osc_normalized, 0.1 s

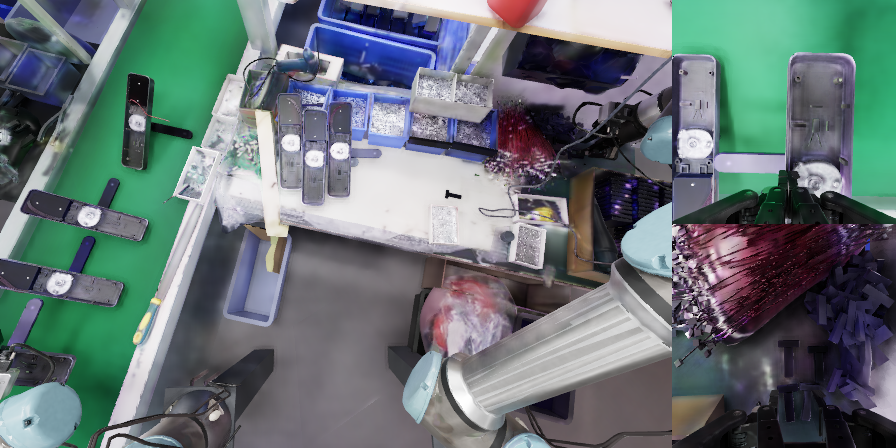R 666 -696 53, 12 -3 -99, 96 -24 12, 33. L 188 642 143, 10 41 -91, -97 25 0, 3. Camera 283 8 746, 24 -3 -97, -2 -100 2

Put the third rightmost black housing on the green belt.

[0.000, 0.000, 0.000, 0.000, 0.000, 0.000, 0.24, 0.002, 0.002, -0.060, 0.000, 0.000, 0.000, 1.00]
